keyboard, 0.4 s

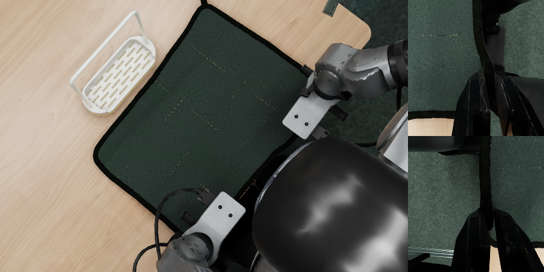R 194 966 238, -1 100 -10, -79 5 61, 9. L 23 966 27, 31 90 30, 78 -6 -62, 9. Camera 1006, 0 98 19, 100 0 0

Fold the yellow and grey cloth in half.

R> a8 r87 w6 x3 L> a7 r87 w7 x3
